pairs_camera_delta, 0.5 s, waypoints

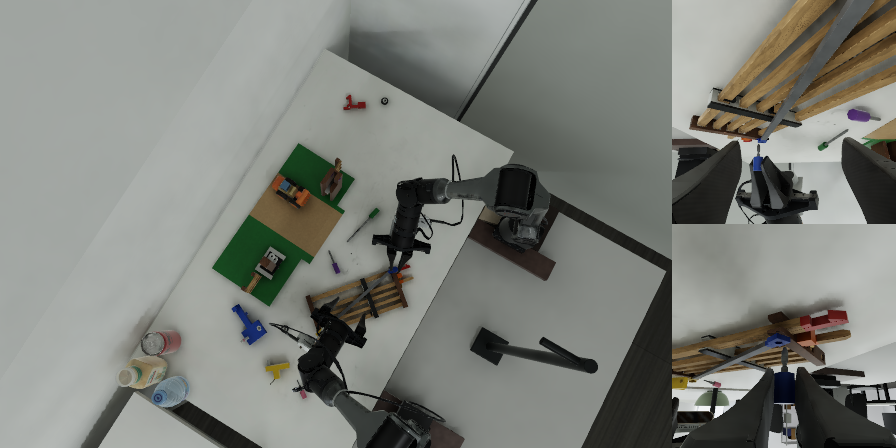R 151 106 1384, -11 82 56, 99 16 -4, 13. L 33 214 1354, 37 -47 80, -84 -53 8, 69. Camera 1440, 0 -17 -99

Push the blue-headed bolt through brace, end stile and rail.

R: position x=-5 y=-2 z=+1 rotation rx=+0.2 ry=-0.1 rz=+1.1 grip=-13 | L: rotation rx=+0.1 ry=-0.1 rz=+0.1 grip=+1
